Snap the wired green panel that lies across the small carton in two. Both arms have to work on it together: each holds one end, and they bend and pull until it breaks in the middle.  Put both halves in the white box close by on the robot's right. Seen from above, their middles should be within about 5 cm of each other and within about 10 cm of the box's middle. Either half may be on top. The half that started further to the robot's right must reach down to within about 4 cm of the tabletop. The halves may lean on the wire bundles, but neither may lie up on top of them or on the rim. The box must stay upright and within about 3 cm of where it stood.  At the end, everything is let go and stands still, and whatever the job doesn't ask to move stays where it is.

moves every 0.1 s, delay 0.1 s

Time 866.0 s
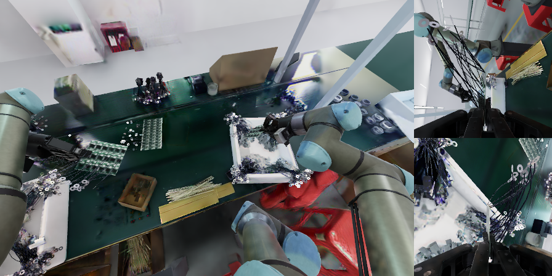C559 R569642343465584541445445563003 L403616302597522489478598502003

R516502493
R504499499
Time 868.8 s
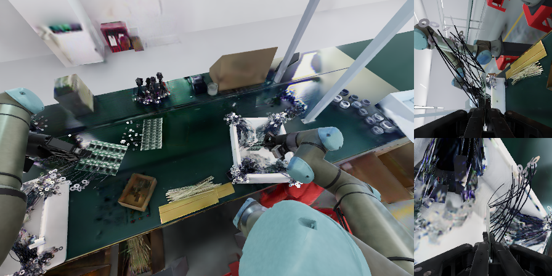C559 R573669341467585541446447565003 L403616302597522489478598502003

R500513500
R500511500
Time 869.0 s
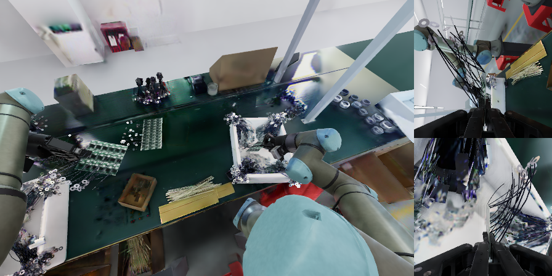C559 R573671341467585541446447565003 L403616302597522489478598502003

R499510499499499499514
R499509498497500498509
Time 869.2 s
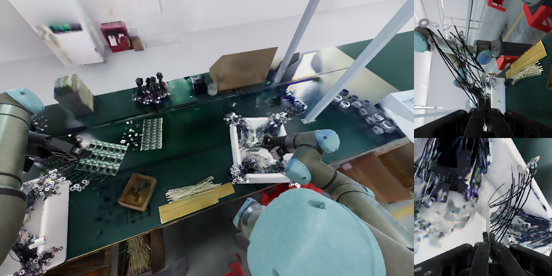C559 R573672341467585541446448566003 L403616302597522489478598502003

R501510496496500497512
R504509494495500497500
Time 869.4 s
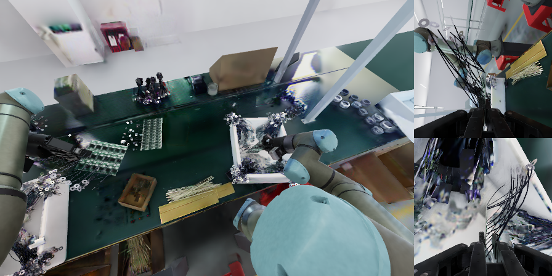C559 R573674340468587538445450567012 L403616302597522489478598502003

R506509493496500496506
R506510493496500496500
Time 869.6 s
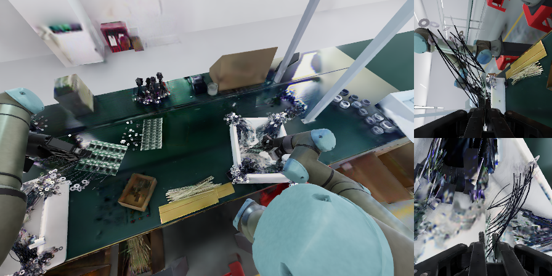C559 R574676339470589536443454568015 L403616302597522489478598502003

R505511494495500496508
R504512493494500496505
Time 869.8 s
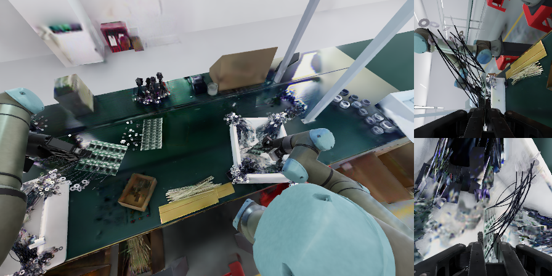C559 R575678338473590534442457569018 L403616302597522489478598502003

R504511494493500495509
R504511494494500494505
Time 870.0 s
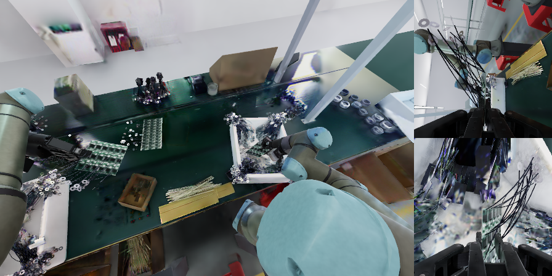C559 R576680337475592530441461571023 L403616302597522489478598502003

R504511496493499494508
R503511496494500495500
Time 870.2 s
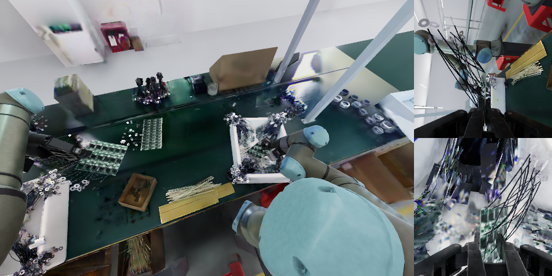C559 R576682336479594526440467572028 L403616302597522489478598502003

R504511497493500495508
R503512496494500495505
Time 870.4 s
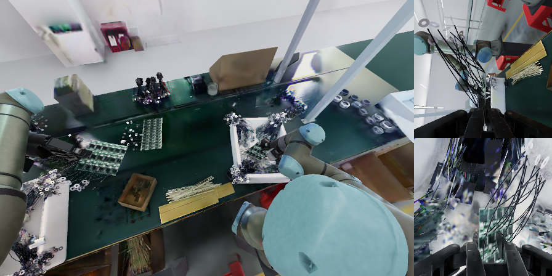C559 R577684335482596522439471574031 L403616302597522489478598502003

R502508498496500496518
R500505498498500499514
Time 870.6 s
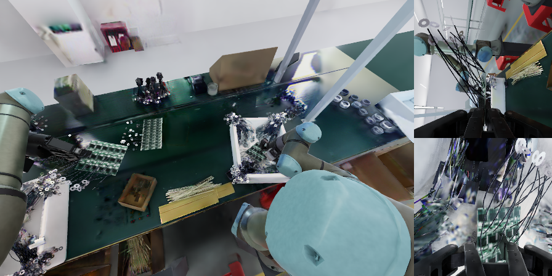C559 R578686335485597518438476575037 L403616302597522489478598502003

R500498500500500500520
R500496499500500500509
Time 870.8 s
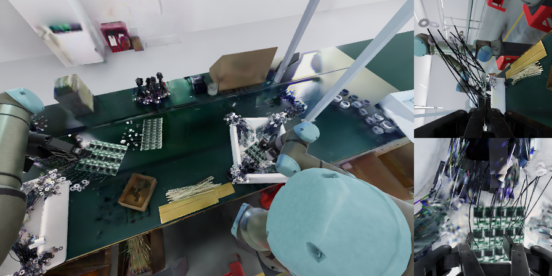C559 R577686335484597518438476575050 L403616302597522489478598502003

R501489500500500500508
R501486500
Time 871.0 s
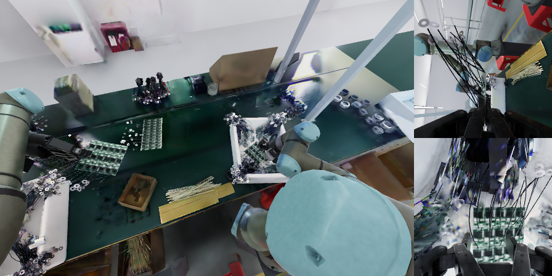C559 R577684334485597518438476575057 L403616302597522489478598502003

R501484501
R500485500
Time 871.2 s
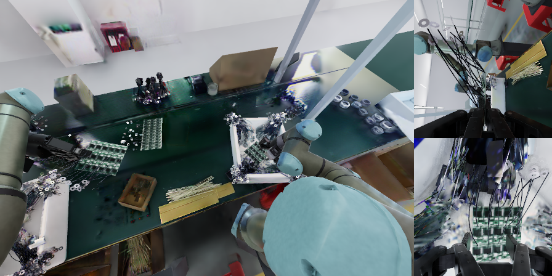C559 R578682335484597518438476575057 L403616302597522489478598502003

R500484500
R500484500
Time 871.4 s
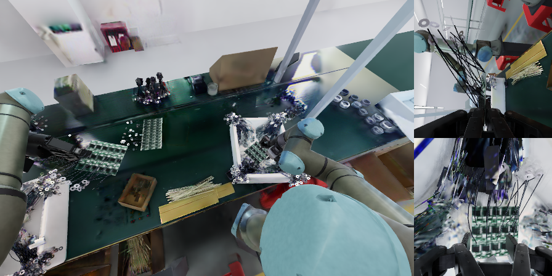C559 R578679334484597518438476575057 L403616302597522489478598502003

R500484501
R500484501
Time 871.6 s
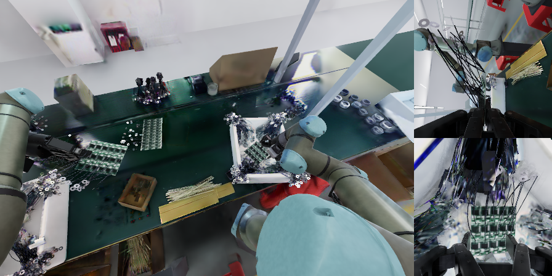C559 R578676334484597518438476575057 L403616302597522489478598502003

R500485500
R500485500
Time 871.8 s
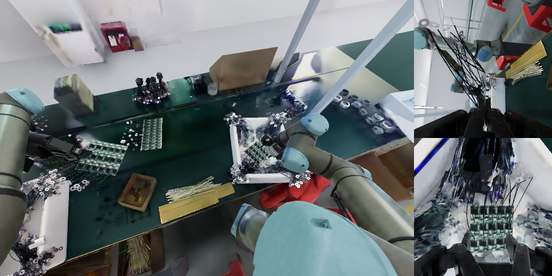C559 R578673335484597518438476575057 L403616302597522489478598502003

R500484500
R500484501
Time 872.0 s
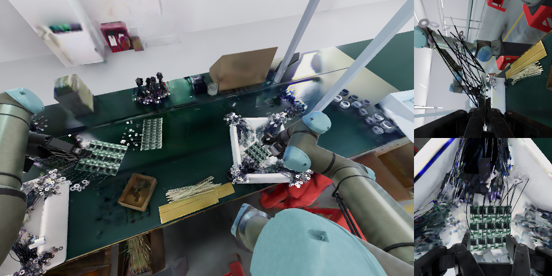C559 R578671335484597518438476575057 L403616302597522489478598502003

R500484500
R500485500
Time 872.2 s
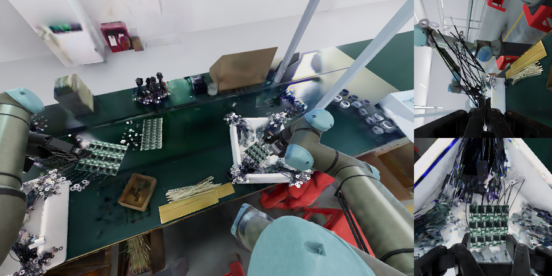C559 R578668335484597518438476575057 L403616302597522489478598502003

R500485500
R500491500
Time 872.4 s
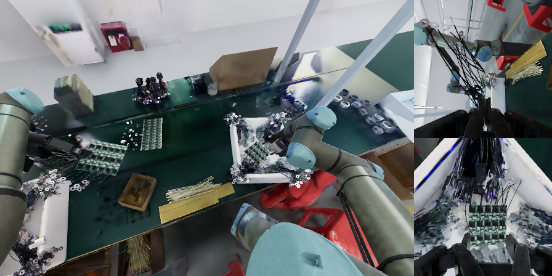C559 R578665335484597518438476575057 L403616302597522489478598502003

R500496500
hold
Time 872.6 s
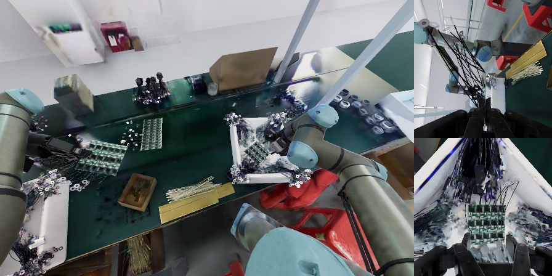C559 R578664335484597518438476575057 L403616302597522489478598502003

hold
R506496503501501500500
R521485512500504500500
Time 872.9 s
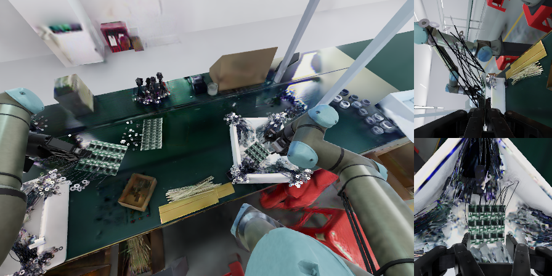C559 R578664335484597518438476575057 L403616302597522489478598502003

R544469522500508500500
R567454529500512500500
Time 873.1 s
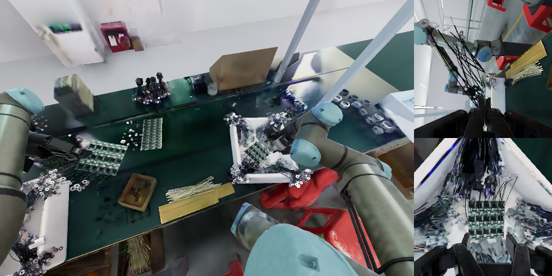C559 R584659338485597519441476577057 L403616302597522489478598502003

R585443528500514499500
R597435524500516499500
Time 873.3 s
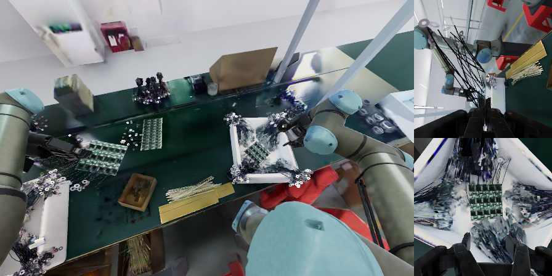C559 R599649344487597521448476582057 L403616302597522489478598502003

R603432516499517500500
R603432507499518500500
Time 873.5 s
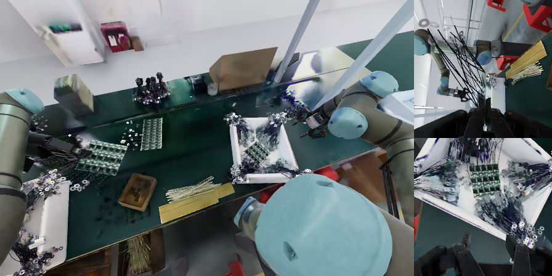C559 R617637347490597521457476587057 L403616302597522489478598502003

R595436498499517500500
R581445491500514500500
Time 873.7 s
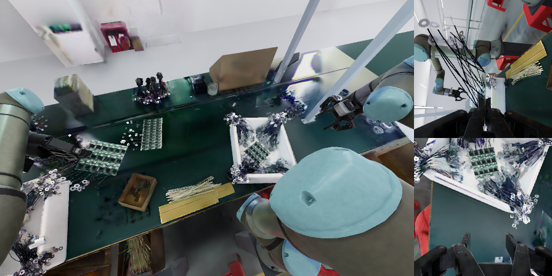C559 R635625348492597522466477591057 L403616302597522489478598502003

R563458488500511500500
R539474491500507500500
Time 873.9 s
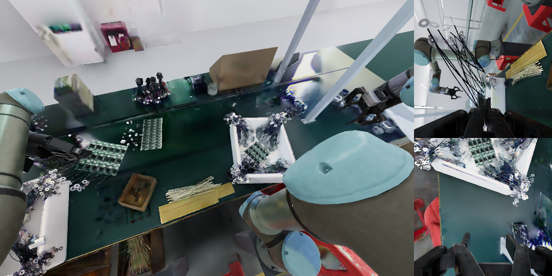C559 R648616346494597523473476593057 L403616302597522489478598502003

R517489496499503500500
R504498499
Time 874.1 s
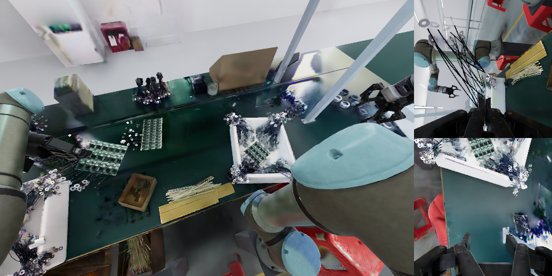C559 R652613345495597523476477594057 L403616302597522489478598502003

hold
hold
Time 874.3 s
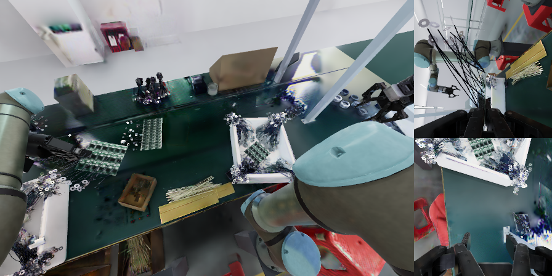C559 R652613345494597522476477594057 L403616302597522489478598502003

hold
L503501503500501501497
L513505511499504503497
L528511524499509507497
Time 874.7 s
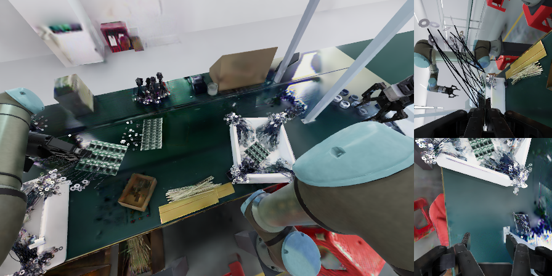C559 R652613345494597522476477594057 L404617303597523488477597502003

L545517538499515510497
L561523549499519513497
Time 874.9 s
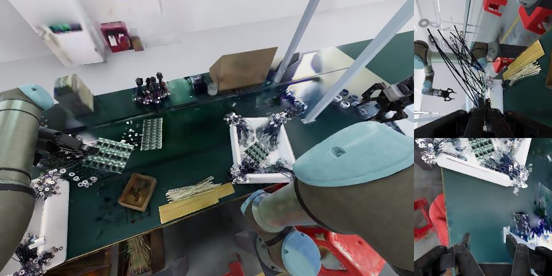C559 R652613345494597522476477594057 L411619309594529480472596504003

L579528556500521515497
L595530560502522518497
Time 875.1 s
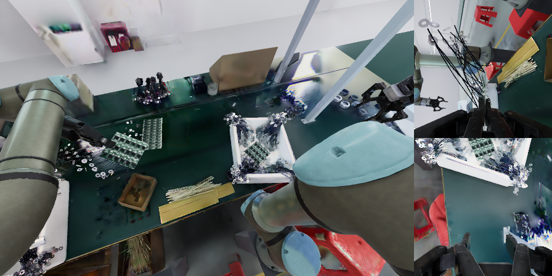C559 R652613345494597522476477594057 L424624318587537468464593508003

L612530561504523519497
L628529559506523520497
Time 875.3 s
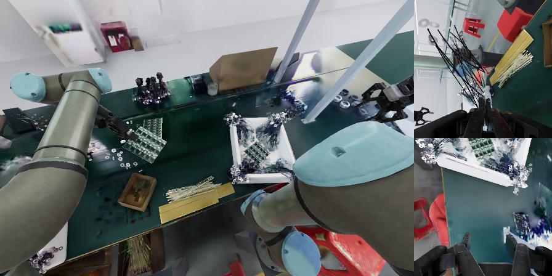C559 R652613345494597522476477594057 L443629330577548458455588516003

L643528552508522519497
L595518530506513512497
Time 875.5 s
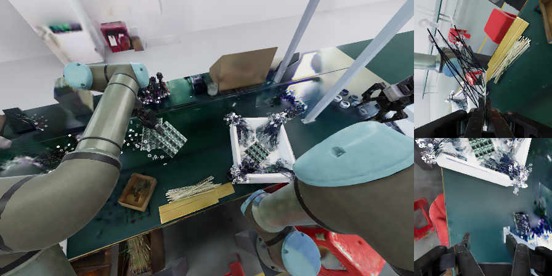C559 R652613345494597522476477594057 L468634340564559450447580527003

L600515523507512511497
L617515518510512511497
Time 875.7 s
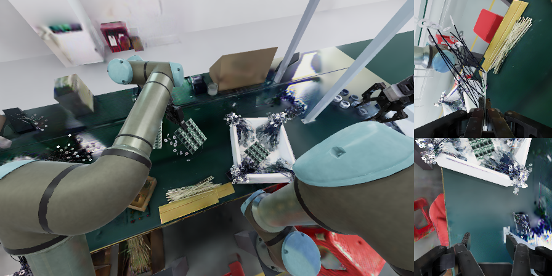C559 R652613345494597522476477594057 L481637344558564449444577532003

L607512515509511509497
L605510505509509507497
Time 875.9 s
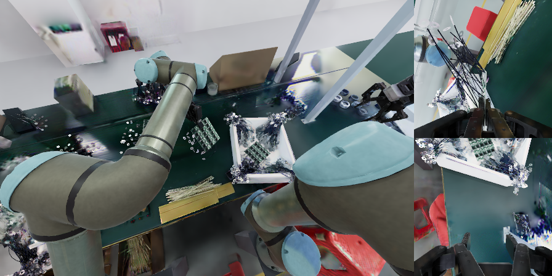C559 R652613345494597522476477594057 L508639347547572449442569544003

L613508497510509506497
L603507496509508505497
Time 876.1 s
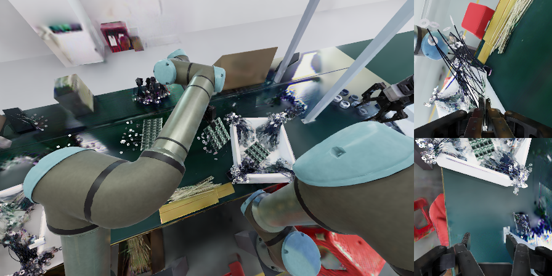C559 R652613345494597522476477594057 L525640348542576451442564550003

L593505489508507504497
L590503485508506503497
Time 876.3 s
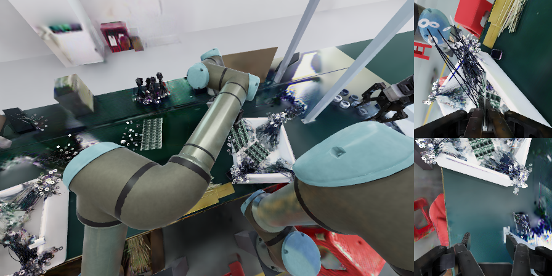C559 R652613345494597522476477594057 L538641347539579453442561555003

L614502477510507503497
L585502478508505501497
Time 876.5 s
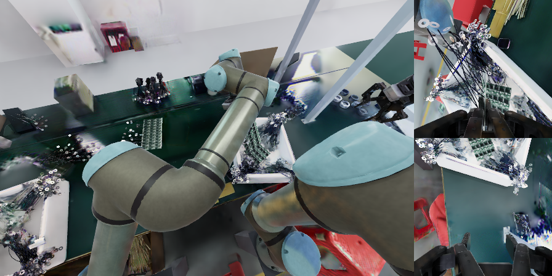C559 R652613345494597522476477594057 L561641343535583457444556562003

L553501484505503500497
L524501492
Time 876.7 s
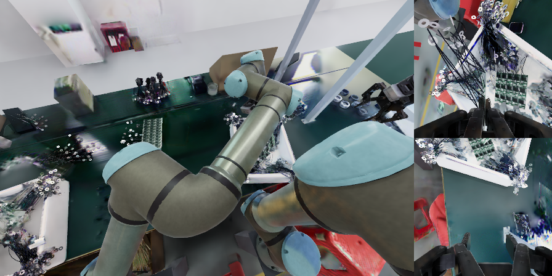C559 R652613345494597522476477594057 L572641340534585459446553565003

L507501498
L501502500
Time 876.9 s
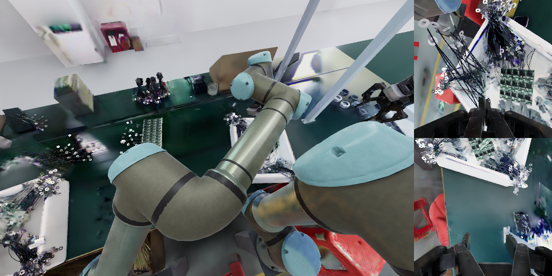C559 R652613345494597522476477594057 L574641339534585460446553565003

L501502500
L501502500
hold
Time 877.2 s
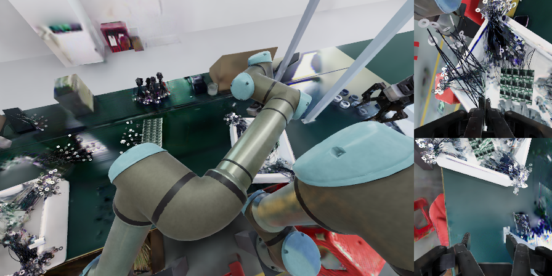C559 R652613345494597522476477594057 L574642339534585459446553565003

hold
hold
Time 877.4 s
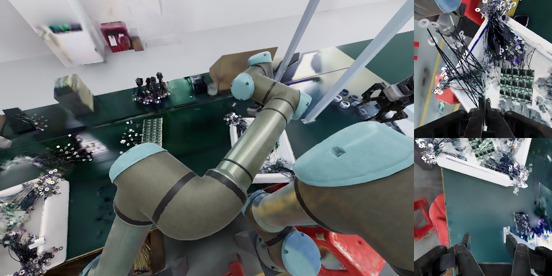C559 R652613345494597522476477594057 L574642339534585459446553565003

hold
L500506500
L500512500
L500517500
L500518500
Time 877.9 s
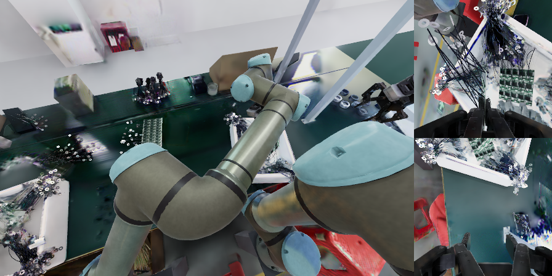C559 R652613345494597522476477594057 L574645339534585459446553565003

L500516500
L500516500
